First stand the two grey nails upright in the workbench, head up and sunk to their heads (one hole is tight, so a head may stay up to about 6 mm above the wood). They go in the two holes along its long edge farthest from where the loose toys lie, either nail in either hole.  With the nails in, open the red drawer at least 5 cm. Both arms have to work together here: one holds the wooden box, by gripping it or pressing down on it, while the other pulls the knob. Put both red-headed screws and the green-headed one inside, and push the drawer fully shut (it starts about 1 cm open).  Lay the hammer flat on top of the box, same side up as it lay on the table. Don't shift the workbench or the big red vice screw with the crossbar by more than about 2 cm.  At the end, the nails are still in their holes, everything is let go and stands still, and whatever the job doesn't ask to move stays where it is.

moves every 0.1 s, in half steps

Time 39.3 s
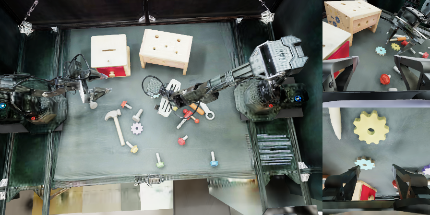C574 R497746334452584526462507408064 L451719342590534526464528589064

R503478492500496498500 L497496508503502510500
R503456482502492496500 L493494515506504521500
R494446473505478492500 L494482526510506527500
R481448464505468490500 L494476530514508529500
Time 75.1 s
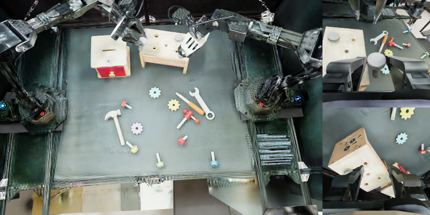C574 R522707368464593507439482422048 L488698375577547457533529590032

R469520482510524495500 L545456546494496469490
R467526479512526497500 L546456552492494467490
R465530481514534499500 L550456558491494463490
R471530482510524499500 L537462547494494469490
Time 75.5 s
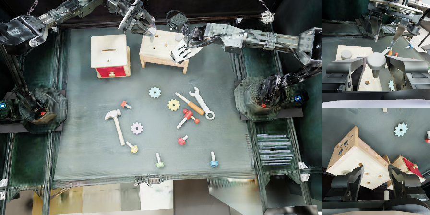C574 R516708364465592520426485435048 L496694384585531457535528589032

R471534482512524501500 L526476554500496476490
R469542484514532505500 L523488562504498480490
R461548479515536509500 L515506563503500486490
R460550477515534513500 L506516559503498490490
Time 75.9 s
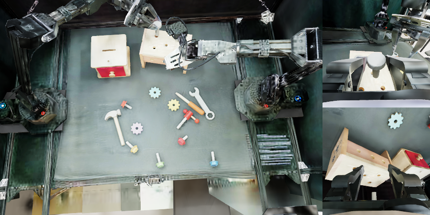C574 R511711360464587533414482453048 L500698393587524458536526590032

R459554483513532515500 L499518540505500492490
R459554487513532519500 L498518528504500494490
R461558489510530521500 L499500516502500494490
R458558493510528523500 L499486510502498494490
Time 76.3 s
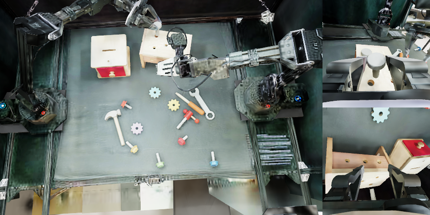C574 R504717358460580545409469473048 L500704397587524458536526590032

R462560495506524523500 L499476508503498492490
R466554497504520520500 L500474506505498492490
R474550498505514514500 L498476506502498494490
R480544500503510510500 L498476506
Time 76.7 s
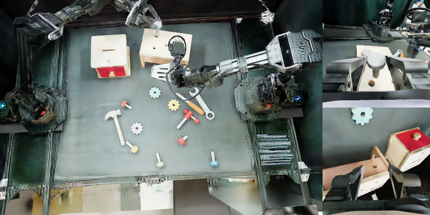C574 R497723357455573552412455487048 L500704397588524458536525590032

R484542499502506506500 L498476506
R488538501502506504500 L498476506
R490536501502504504500 L498476506
R492536499502504504500 L498476506
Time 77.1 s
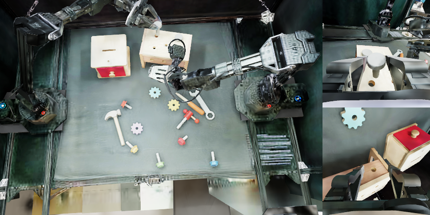C574 R495725358453570554415448492048 L500703397588523458536525590032

R492536499502504502500 L498478506
R494534500502504502500 L498478504
R498532498 L498478504
R500526498 L500478502
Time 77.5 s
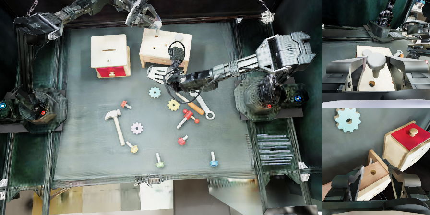C574 R493727358451568555417444496048 L500703397588523458536525590032

R504524498502498494500 L498482502
R504524498502498494500 L498482502
R504524498503498492500 L498480502
R504524498503498492500 L498480502
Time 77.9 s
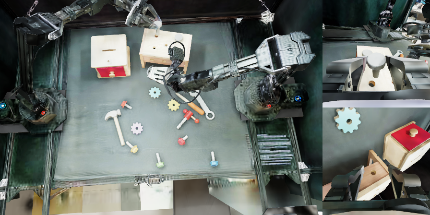C574 R493727358451568554417444496048 L500703397588523458536525590032

R504522498502498494500 L498480502
R502520498504496494500 L498482502
R502520498504496494500 L500482500
R504522498502496494500 L498482502
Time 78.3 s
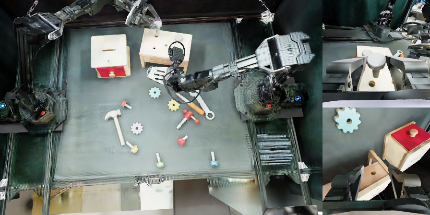C574 R493727358451568555417444495048 L500703397588523458536525590032

R504522498502498494500 L498482502
R506522498502498494500 L498482502
R504520498502498494500 L498480500
R506522500502498494500 L500482500
R504522498502498494500 L498482502
R504520500502500494500 L498482502
R474518494502498494500 L496490500
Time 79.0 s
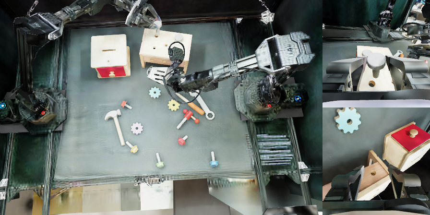C574 R493728358451568554417445495048 L500703397588523458536525590032

R447518488502498494500 L494500500
R423512480502498494500 L492506499
R417510478 L490512497
R415508480 L488510499
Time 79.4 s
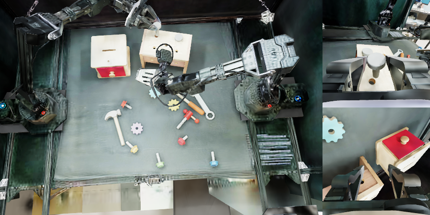C574 R481728355452569554416446495048 L500705397588522458536524590032

R415510480 L490510497
R415510482 L494506502
R415508480 L496504506
R419508480 L498504506
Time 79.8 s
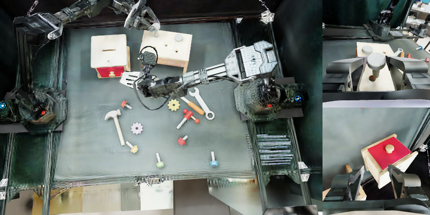C574 R466727352453569554416446495048 L499707397588522459536524590032

R419518488 L497508510
R424524498 L497506512
R448524502 L497502510
R461528513 L500496502508500499490
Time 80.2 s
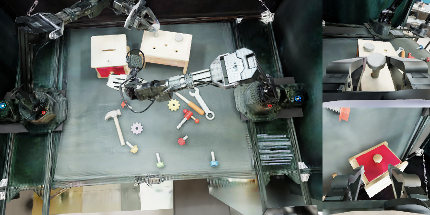C574 R455729350452570554416446494048 L499709398588523459536524590032

R468530522 L500496496514500499490
R470532528 L500496494514500499490
R476526526 L501492488512502499490
R485516517 L499486486516502499490
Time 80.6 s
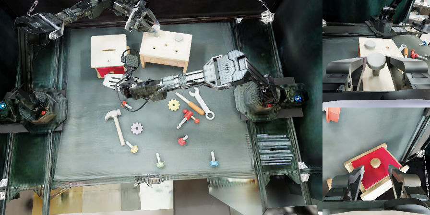C574 R451733353453570554416447495048 L499711398588525460536519591032

R491512511 L499484484522502498490
R493508508 L500488480524500498490
R495508508 L500488480524500498490
R496508506 L499492484516500499490
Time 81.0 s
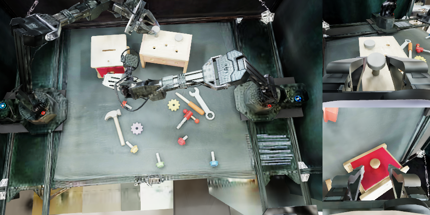C574 R451733353453570554416447495048 L499711396589529464536507593032

R495506508 L499496488510502501490
R495506508 L499500490
R498508506 L499502490
R497508508 L499498492
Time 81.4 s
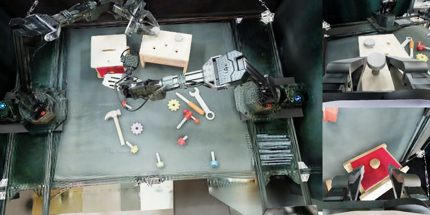C574 R451733353453570554416447495048 L499712396588531465536505593032

R497508508 L499496492
R497508508 L501494492
R497508508 L501494492
R497508508 L501494490
R497508508 L501494492
R498506506 L501494492
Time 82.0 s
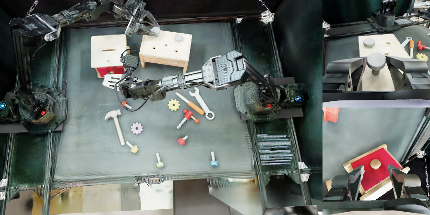C574 R451734353453570554415447494048 L498712396588531465536505593032

R498502506 L501494492
R498498506 L501494492
L499496492
L501494492
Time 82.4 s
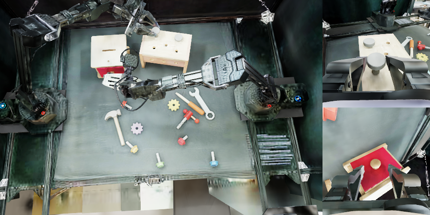C574 R451734354453569555415447494048 L498712396588531465536505593032

L501494492
L501494492
L501494492
L501508492
L501524492
L501532492
L502536496
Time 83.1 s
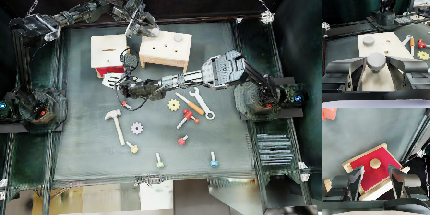C574 R450734354453569555415447494048 L498714395588531465536503593032

L502542496
L502542496
L502532496
L502520496
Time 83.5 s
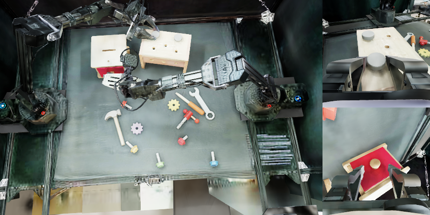C574 R450734354453569555415447494048 L498718395588531465536503593032

L500506498
L500498498
L500500498496500502517
L500500498496500500517
L502500496498500500514
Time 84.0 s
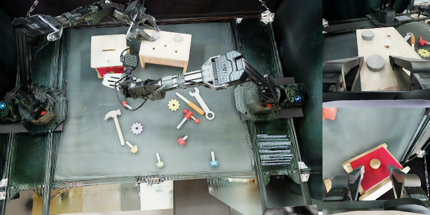C574 R450734354453569555415447494048 L498718395588531464536504593046

hold
hold
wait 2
L494474502498500500493
L486444505500500500493
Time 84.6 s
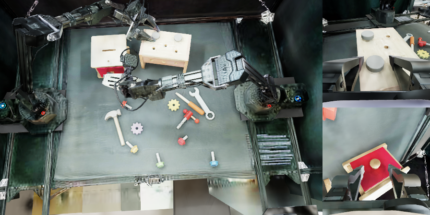C574 R450734354453569555415447494048 L498717394588531464536506593043

L463418511505498510487
L444400522510496521491
L424424522514492527487
L415456512514492527491
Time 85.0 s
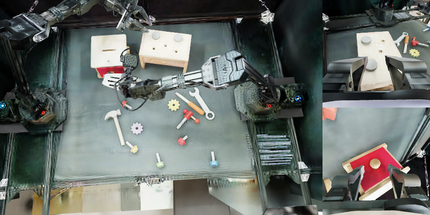C574 R450734354453569555415447494048 L489705395584543467533508594028

L421480504512494523494
L422500494508494523491
L419516488506494525491
L415520484506494525494
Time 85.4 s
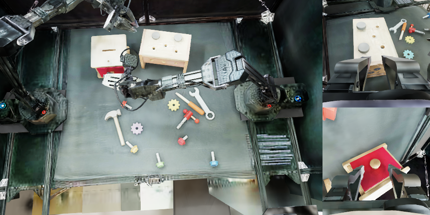C574 R450734354453569555415447494048 L476705392577556471530508595018

L438514493505494518500
L440514491507494519492
L431520489506494521492
L417522486508492523495
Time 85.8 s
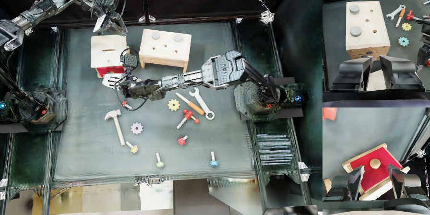C574 R450734354453569555415447494048 L466707389571566474528508596010

L438518495505494516500
L442518496505494518500
L440524491502494520500
L438524491504494520500
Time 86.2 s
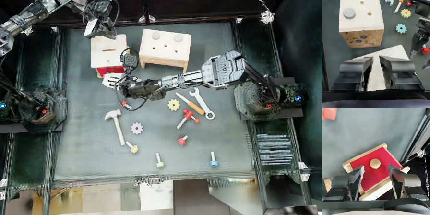C574 R450734354453569555415447494048 L456710386564574478525508597010

L444522494503494516500
L462518499501494512500
L474522502501496508490
L482526505502496506490
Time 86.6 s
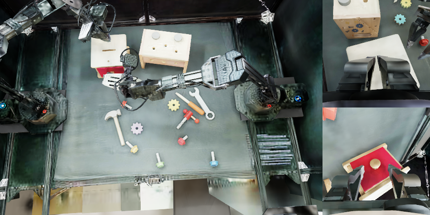C574 R450734354453569555415447494048 L450712384560578480523508597001

L484528505
L483526507
L485524507
L485522507
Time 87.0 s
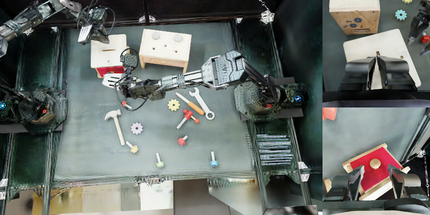C574 R450734354453569555415447494048 L449716384559578481522508597000

L487520507
L487518507500498502500
L491514507
L493510508
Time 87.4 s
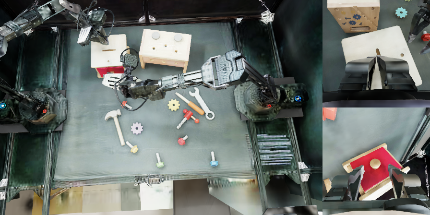C574 R450734354453569555415447494048 L448717384559579481522508597000

L493508508
L493508508
L493508508
L493508508
L495508508
L496508506
L498508504
L496508502
L498508502
L498508502
L498506502
L498506504
L498506502
L498506502
L498506502
L498508502
L498506502
L498506502
L498506502
L498506504
L500506504
L498506502
L500504502
R517464491502500502492 L500506502
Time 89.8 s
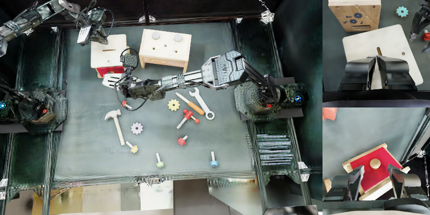C574 R451734354453569555415447494047 L447718384559579481521507597000

R532428478502500502492 L500504502
R553418492498498502489 L500506502
R564430507496496500493 L500506500
R564454523494498498500 L500506500
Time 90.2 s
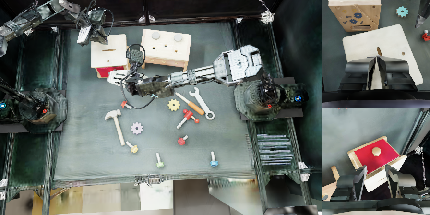C574 R459724353453570554415448493035 L447718384559579481521507597000

R567468541494500498493 L500504502
R570474549494500498494 L500504502
R574478550494498498500 L500504502
R554482534 L500504502
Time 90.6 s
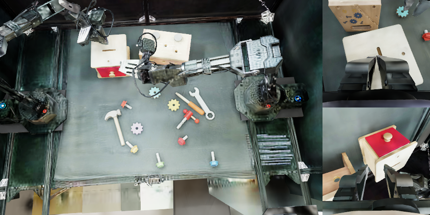C574 R470720361454572551414449494030 L447718384559579481521507597000

R554486534496500500493 L500504502
R562486535494498498493 L500504502
R571482545494498498500 L500504502
R553488536
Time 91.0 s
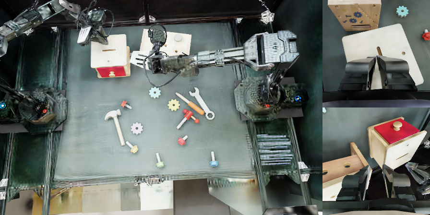C574 R479717367454574549414450494024 L447718384558579481521508597000

R554490534494500498493
R562490535494498498493
R571486544492500497500
R553492536494502498500
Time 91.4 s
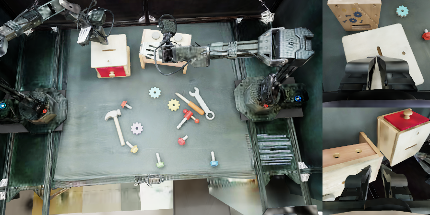C574 R489715374455576547413451495017 L447718384558579481521508597000

R554494534494502498494
R562494533494498498494
R571490544492498497500
R554494534494502498500
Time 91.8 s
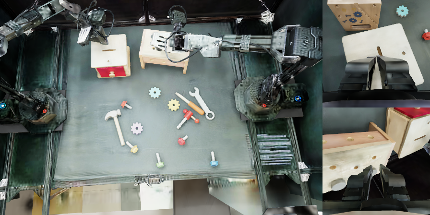C574 R498712381455578544412453495012 L447718384558579481521508597000

R554496532494502498500
R558496530492498497500
R571494544492500497500
R552498534494504500500
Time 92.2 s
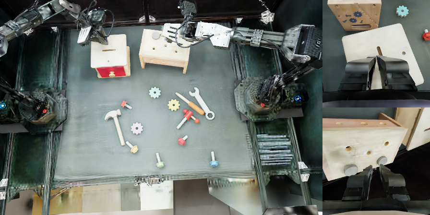C574 R508710387456580542411454495012 L447718384558579481521508597000

R552504532492502497488
R558508530492498497488
R556508532492502497500
R538532523494504500500
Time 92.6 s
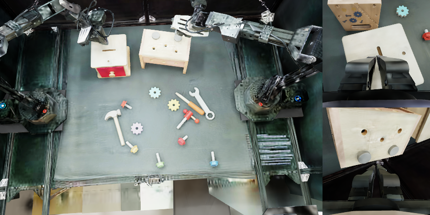C574 R517710393457581540411455496000 L447718384558579481521508597000

R520556504
R508558499
R508556499
R506552498496502496500
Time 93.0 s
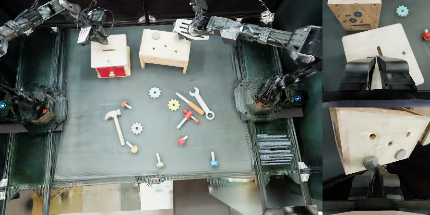C574 R518716393456581539411454495000 L447718384558579481521508597000

R506550498496502496500
R506550496494502496500
R508556495494502496500
R510552495494502494500
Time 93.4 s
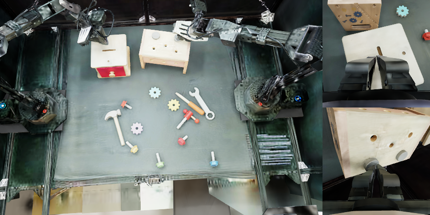C574 R517718394454579540412452495000 L447718384558579481521508597000

R510546495494502494500
R513546493493502491500
R515546491493502489500
R509496493498506498514
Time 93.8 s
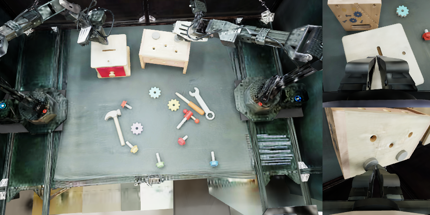C574 R517718394454579541413451496001 L447718384558579481521508597000

R504446494503510508508
R482434479505508508509
R449428464507502513500
R430462449504494504507
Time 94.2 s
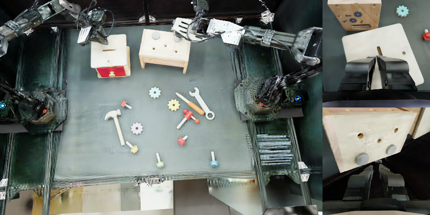C574 R514708390453576545415448499011 L447718384558579481521508597000

R426490446502492498506
R428510450500492494500
R428520450500494494506
R428522450500494494506
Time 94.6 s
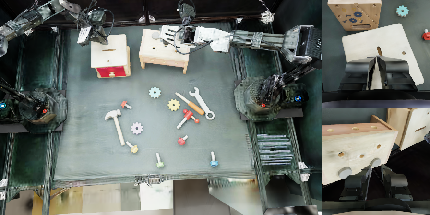C574 R502708382453577544414450495019 L447718384558579481521508597000

R428524450500494494500
R428526450502496496507
R430528451504498496506
R428528448504498496500
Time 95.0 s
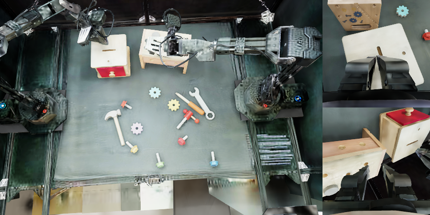C574 R490712374454577544413452493026 L447718384558579481521508597000

R428528448504498496506
R428526448504498498506
R430526449504500500500
R430526449506502502507
